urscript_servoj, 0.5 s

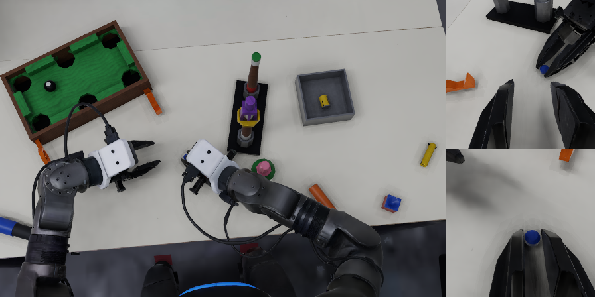R joints -40 -28 53 1 45 28 -5, 317 40 10, 55 65 -53, 77 -64 1, 12. L joints -28 46 -15 11 -18 6 -62, 317 105 67, 32 -81 -49, -95 -28 -15, 32. Camera 75 -3 946, 26 -3 -96, -10 -100 0
servoj([-0.7050, -0.4960, 0.9287, 0.0134, 0.7786, 0.4817, -0.0932]) # right
rq_move(219) # right
servoj([-0.4920, 0.8031, -0.2586, 0.1841, -0.3087, 0.1030, -1.0737]) # left
rq_move(156) # left

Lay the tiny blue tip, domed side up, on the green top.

servoj([-0.5687, -0.8612, 0.6934, -0.5792, 1.0837, 0.6898, -0.2658]) # right
rq_move(255) # right
servoj([-0.5872, 0.5661, -0.2068, 0.1166, -0.3739, 0.1556, -0.8192]) # left
rq_move(153) # left
